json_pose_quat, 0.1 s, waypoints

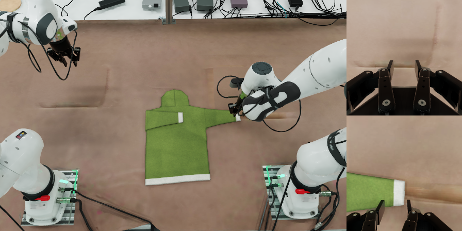R 315 -325 42, 0 0 -100, 5 -100 0, 43. L 506 453 205, -3 1 -100, -1 -100 -1, 42. Camera -233 20 1125, 45 -2 -89, -3 -100 1
{"right": {"position": [0.315, -0.325, 0.042], "rotation": [0.000, -1.000, -0.023, -0.001], "gripper": 0.043}, "left": {"position": [0.506, 0.453, 0.205], "rotation": [0.004, -1.000, 0.003, 0.015], "gripper": 0.042}}

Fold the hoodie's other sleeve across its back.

{"right": {"position": [0.315, -0.323, 0.040], "rotation": [0.002, -1.000, -0.030, -0.002]}, "left": {"position": [0.515, 0.452, 0.211], "rotation": [0.002, -1.000, 0.017, 0.002]}}
